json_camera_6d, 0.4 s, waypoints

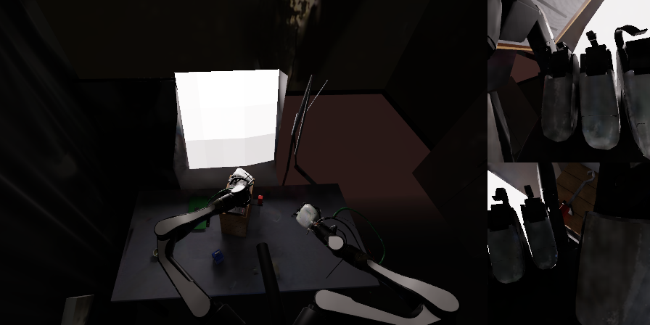R 310 263 1031, 24 36 90, 60 68 -43, 65, tips 14 115 76, 16 25 82, 19 75 9, 38 72 0, 53 70 -9. L -34 148 1099, 1 68 74, 20 -72 66, 19, tips 29 -96 68, 29 -51 70, 21 -77 4, 37 -74 -6, 52 -73 -17. Camera 1165, 1 -67 -74
{"right": {"position": [0.310, 0.263, 1.031], "rotation": [0.764, -0.642, 0.054, 0.598, 0.675, -0.432], "gripper": 0.065, "thumb": [0.014, 0.115, 0.076], "index": [0.016, 0.025, 0.082], "middle": [0.019, 0.075, 0.009], "ring": [0.038, 0.072, 0.000], "little": [0.053, 0.070, -0.009]}, "left": {"position": [-0.034, 0.148, 1.099], "rotation": [-0.980, -0.143, 0.139, 0.200, -0.721, 0.663], "gripper": 0.019, "thumb": [0.029, -0.096, 0.068], "index": [0.029, -0.051, 0.070], "middle": [0.021, -0.077, 0.004], "ring": [0.037, -0.074, -0.006], "little": [0.052, -0.073, -0.017]}}

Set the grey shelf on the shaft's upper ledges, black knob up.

{"right": {"position": [0.374, 0.280, 1.054], "rotation": [0.895, -0.429, -0.124, 0.288, 0.766, -0.574], "gripper": 0.062, "thumb": [0.014, 0.115, 0.076], "index": [0.016, 0.025, 0.082], "middle": [0.019, 0.075, 0.009], "ring": [0.038, 0.072, 0.000], "little": [0.053, 0.070, -0.009]}, "left": {"position": [-0.034, 0.144, 1.104], "rotation": [-0.981, -0.145, 0.126, 0.192, -0.726, 0.660], "gripper": 0.000, "thumb": [0.029, -0.096, 0.068], "index": [0.029, -0.051, 0.070], "middle": [0.021, -0.077, 0.004], "ring": [0.037, -0.074, -0.006], "little": [0.052, -0.073, -0.017]}}
